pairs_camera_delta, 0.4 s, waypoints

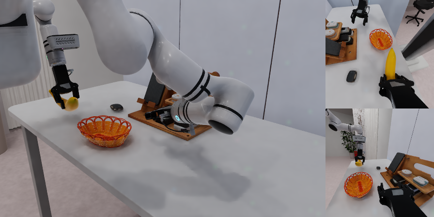R -9 10 768, -38 3 93, 89 -26 37, 62. L -324 -16 919, 26 96 1, -78 22 -58, 37. Camera 371, 0 -94 -35

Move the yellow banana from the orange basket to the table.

L: position x=+0 y=+18 z=+6 rotation rx=-0.2 ry=+0.0 rz=-0.1 grip=-18
